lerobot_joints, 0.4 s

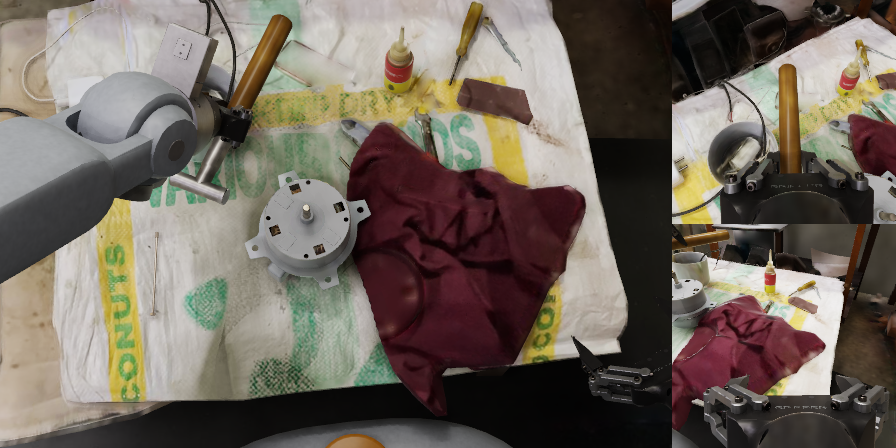R joints -122 67 67 138 24 -34 -30, 310 -301 112, 75 26 -61, 34 -94 1, 102. L joints -52 -57 104 -97 -130 27 -20, 591 89 151, 43 -25 -87, -50 -87 0, 25. Camera 102 32 1175, 32 -4 -95, -12 -99 0
{"right_j1.pos": -122.0, "right_j2.pos": 66.6, "right_j3.pos": 67.4, "right_j4.pos": 137.7, "right_j5.pos": 24.2, "right_j6.pos": -33.6, "right_j7.pos": -29.6, "right_grip.pos": 100, "left_j1.pos": -51.6, "left_j2.pos": -56.6, "left_j3.pos": 103.7, "left_j4.pos": -97.4, "left_j5.pos": -130.1, "left_j6.pos": 27.5, "left_j7.pos": -19.7, "left_grip.pos": 25}

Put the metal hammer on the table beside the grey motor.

{"right_j1.pos": -121.5, "right_j2.pos": 59.7, "right_j3.pos": 64.6, "right_j4.pos": 139.3, "right_j5.pos": 27.6, "right_j6.pos": -37.3, "right_j7.pos": -23.8, "right_grip.pos": 100, "left_j1.pos": -55.8, "left_j2.pos": -49.9, "left_j3.pos": 108.7, "left_j4.pos": -103.5, "left_j5.pos": -127.8, "left_j6.pos": 26.2, "left_j7.pos": -18.8, "left_grip.pos": 0}
